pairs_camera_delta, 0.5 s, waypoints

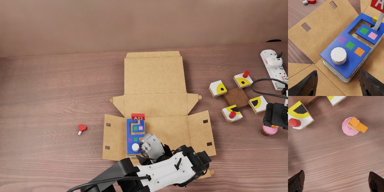R 419 82 744, 11 27 96, 96 23 -17, 71. L 1 194 813, -56 -16 81, 72 -58 39, 50. Camera 898, -1 -49 -87

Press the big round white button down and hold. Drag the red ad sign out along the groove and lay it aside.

R: position x=-118 y=+35 z=+0 rotation rx=+12.9 ry=-6.4 rz=-39.1 grip=-23 | L: position x=-4 y=-49 z=-20 rotation rx=-15.1 ry=+12.7 rz=+29.9 grip=+1
